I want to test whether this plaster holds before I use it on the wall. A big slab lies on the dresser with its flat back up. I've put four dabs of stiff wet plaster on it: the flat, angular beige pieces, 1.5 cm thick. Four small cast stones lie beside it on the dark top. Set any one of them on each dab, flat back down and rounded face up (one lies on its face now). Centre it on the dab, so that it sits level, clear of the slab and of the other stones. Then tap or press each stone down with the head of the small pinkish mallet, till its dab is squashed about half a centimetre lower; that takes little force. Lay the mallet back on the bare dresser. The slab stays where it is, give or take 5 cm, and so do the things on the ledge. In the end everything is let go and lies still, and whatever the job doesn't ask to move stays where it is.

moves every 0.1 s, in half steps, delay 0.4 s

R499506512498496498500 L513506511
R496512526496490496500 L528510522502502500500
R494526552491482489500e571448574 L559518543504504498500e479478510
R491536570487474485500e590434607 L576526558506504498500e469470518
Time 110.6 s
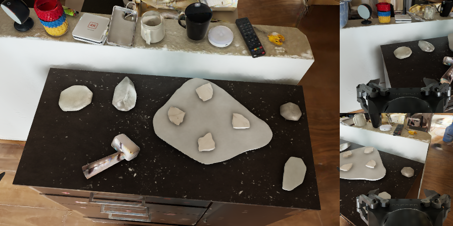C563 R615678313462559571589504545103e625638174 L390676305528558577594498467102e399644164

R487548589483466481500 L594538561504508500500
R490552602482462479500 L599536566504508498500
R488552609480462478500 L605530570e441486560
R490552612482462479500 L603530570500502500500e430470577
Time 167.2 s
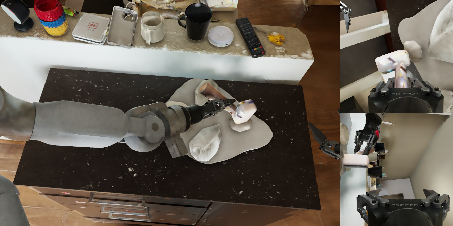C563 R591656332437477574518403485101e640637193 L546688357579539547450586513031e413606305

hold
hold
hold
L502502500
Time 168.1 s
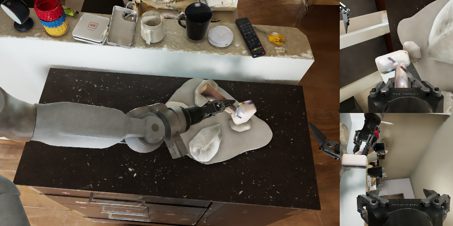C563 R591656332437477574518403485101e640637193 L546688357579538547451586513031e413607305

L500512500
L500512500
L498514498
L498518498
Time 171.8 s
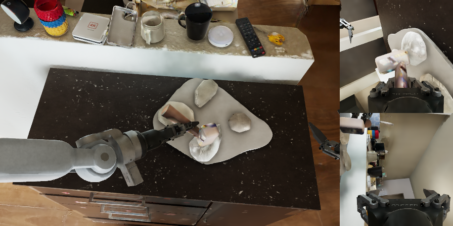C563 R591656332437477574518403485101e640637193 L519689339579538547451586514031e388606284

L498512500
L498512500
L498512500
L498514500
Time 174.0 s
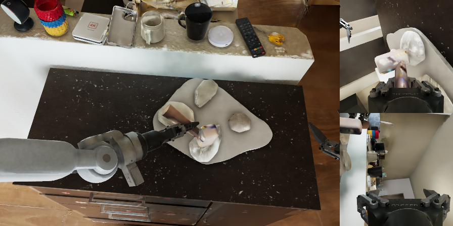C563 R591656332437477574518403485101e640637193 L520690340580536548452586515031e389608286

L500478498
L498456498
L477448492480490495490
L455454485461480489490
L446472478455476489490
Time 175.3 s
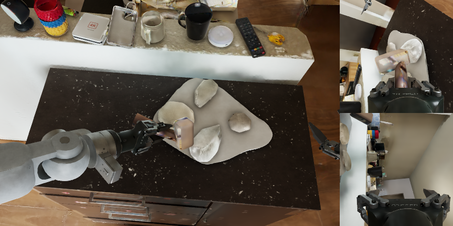C563 R591656332437477574518403485101e640637193 L499685332571557542470577444031e373608257

L438498491451470488490
L434500491451470490490
L434502491449472488490
L425518488451472488490
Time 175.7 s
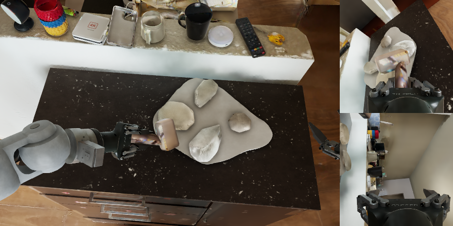C563 R591656332437477574518403485101e640637193 L487687326568566531491550414031e369612247

L415534486453470490490
L431556487472482494490
L450570492492494497490
L475570490
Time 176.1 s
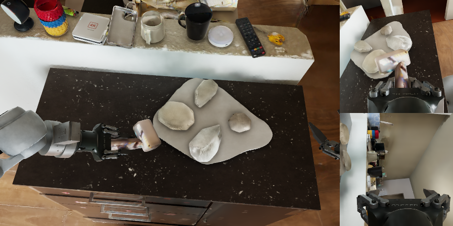C563 R591656332437477574518403485101e640637193 L471690321569571517515509401031e367618239

L488558495
L496546500
L498540500
L500532500
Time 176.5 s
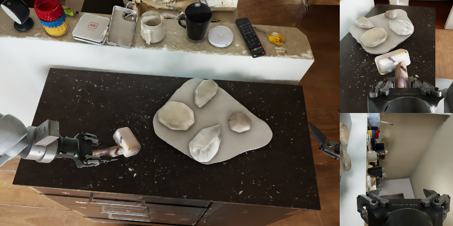C563 R591656332437477574518403485101e640637193 L463702319569571514520500402031e367621235

L500526500
L500512502
L498504500
hold
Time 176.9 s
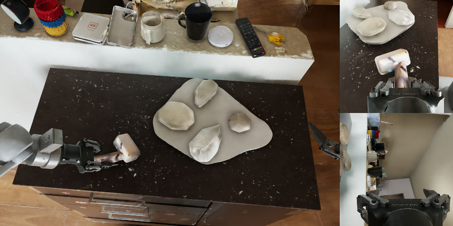C563 R591656332437477574518403485101e640637193 L463711319569571515520500402031e367620238

hold
L500500500500500500531
L500500500500500500531
L500500500500500500527
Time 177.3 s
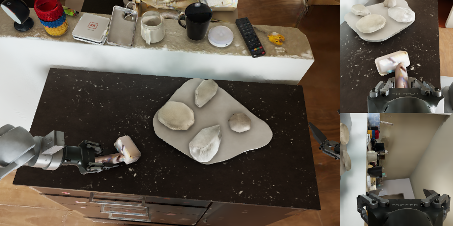C563 R591656332437477574518403485101e640637193 L463712319569571514520500402031e367619239

L500500500500500500510
hold
hold
hold
hold
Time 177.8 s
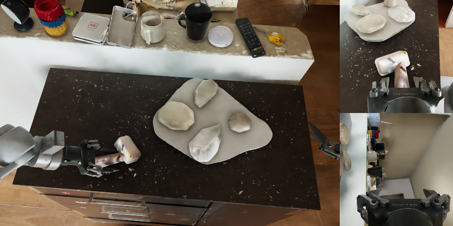C563 R591656332437477574518403485101e640637193 L463712319569571514520500402060e367620239

L494484500
L488468499
L482440499
L478422496
L482414501502500498540
L484414501502500498540
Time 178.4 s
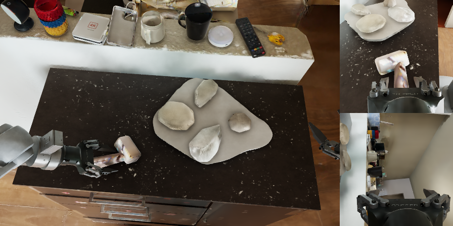C563 R591656332437477574518403485101e640637193 L461710319569571514520500402060e367621236

L486430501502500500530
L490448501502500500512
L496474500
L500490502
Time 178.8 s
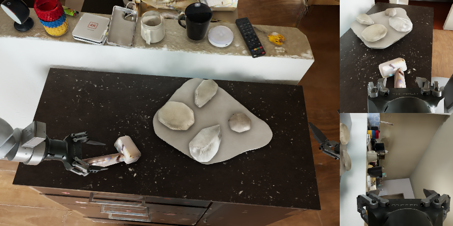C563 R591656332437477574518403485101e640637193 L456692318569571514520499402095e367627227

hold
hold
hold
hold
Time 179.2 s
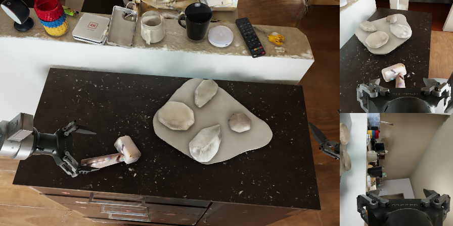C563 R591656332437477574518403485101e640637193 L455688318569571514520500402101e367629225

hold
hold
hold
hold
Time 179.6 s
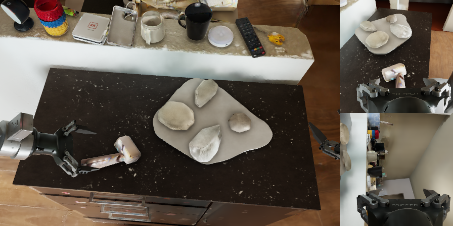C563 R591656332437477574518403485101e640637193 L455687318569571514520500402101e367629225

hold
hold
hold
hold
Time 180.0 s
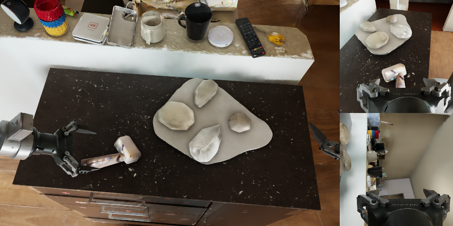C563 R591656332437477574518403485101e640637193 L455687318569571514520500402101e367629225

done
